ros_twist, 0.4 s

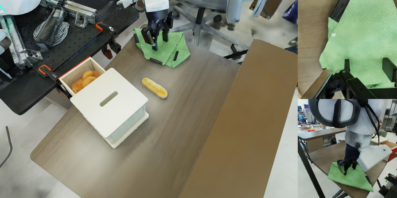R 499 237 20, 21 -4 -98, -1 100 -4, 57. Camera 803 -166 558, -30 34 -89, 75 67 0

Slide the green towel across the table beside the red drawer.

twist: {linear: {x: 0.069, y: -0.017, z: -0.010}, angular: {x: 0.00, y: -0.09, z: -0.01}}
gripper: {position: 0.056}
